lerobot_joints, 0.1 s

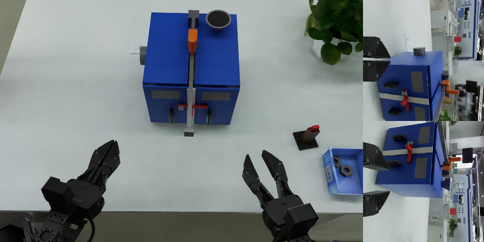R joints 16 -68 32 -140 -42 -5 -43, 422 -168 166, 94 26 -21, 26 -96 0, 38. L joints -31 86 -73 -138 58 -15 42, 441 186 184, 92 -28 -26, -29 -96 0, 4. Camera 159 4 871, 46 2 -89, 1 -100 -1
{"right_j1.pos": 16.0, "right_j2.pos": -67.6, "right_j3.pos": 31.7, "right_j4.pos": -140.2, "right_j5.pos": -42.1, "right_j6.pos": -4.7, "right_j7.pos": -42.9, "right_grip.pos": 35, "left_j1.pos": -31.0, "left_j2.pos": 85.9, "left_j3.pos": -73.3, "left_j4.pos": -138.4, "left_j5.pos": 58.4, "left_j6.pos": -15.3, "left_j7.pos": 41.6, "left_grip.pos": 3}

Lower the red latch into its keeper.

{"right_j1.pos": 17.5, "right_j2.pos": -69.9, "right_j3.pos": 30.9, "right_j4.pos": -140.9, "right_j5.pos": -42.7, "right_j6.pos": -6.4, "right_j7.pos": -43.1, "right_grip.pos": 35, "left_j1.pos": -31.0, "left_j2.pos": 85.9, "left_j3.pos": -73.3, "left_j4.pos": -138.4, "left_j5.pos": 58.4, "left_j6.pos": -15.3, "left_j7.pos": 41.6, "left_grip.pos": 3}
